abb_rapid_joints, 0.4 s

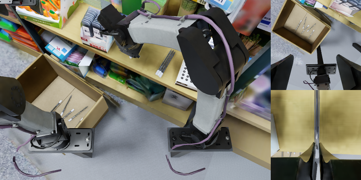R joints 43 107 71 -38 32 69, 323 -13 502, 54 -22 -81, -48 -87 -8, 7. L joints 11 86 109 -86 6 10, 278 271 755, 46 -2 -89, -1 -100 2, 87. Camera -116 -5 1154, 39 -2 -92, -1 -100 1
T_ROB_R: MoveAbsJ [43.3,106.5,70.9,-37.8,32.1,68.5], vmax, fine, tool0;
T_ROB_R: g_MoveTo 7.0;
T_ROB_L: MoveAbsJ [11.3,86.0,109.2,-86.5,6.4,9.9], vmax, fine, tool0;
T_ROB_L: g_MoveTo 87.0;

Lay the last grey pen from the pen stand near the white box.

T_ROB_R: MoveAbsJ [43.6,107.5,71.8,-37.9,32.7,69.1], vmax, fine, tool0;
T_ROB_R: g_MoveTo 0.0;
